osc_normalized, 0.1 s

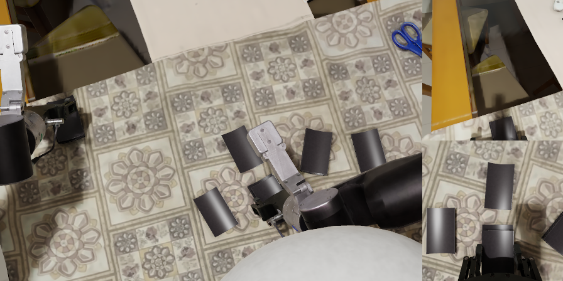R 309 -98 39, 40 11 -91, 27 -96 0, 47. L 541 251 99, 56 -8 -82, -14 -99 0, 69. Camera 110 61 1080, 30 -7 -95, -23 -97 0

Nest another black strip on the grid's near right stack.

[0.012, 0.002, -0.012, 0.000, 0.000, 0.000, -0.03, 0.000, 0.000, 0.000, 0.000, 0.000, 0.000, -0.98]
